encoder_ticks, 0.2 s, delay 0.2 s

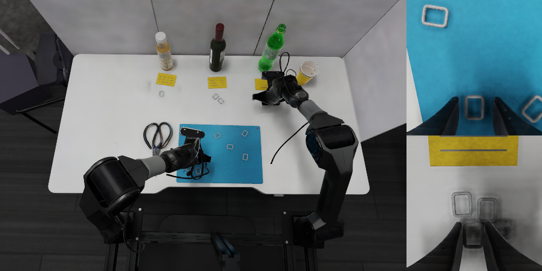R joints 14 131 -94 -6 46 16, 478 -215 23, 23 -1 -97, 1 -100 1, 18. L joints -51 108 -49 25 27 -60, 245 82 24, 24 -4 -97, -19 -98 -1, 31. Camera 40 47 912, 30 -1 -95, 2 -100 1
2203,3535,978,1974,2566,2229,18,1467,3271,1485,2333,2356,1363,31

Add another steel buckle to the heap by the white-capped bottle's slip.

2203,3536,978,1973,2565,2231,33,1471,3296,1490,2352,2334,1347,22
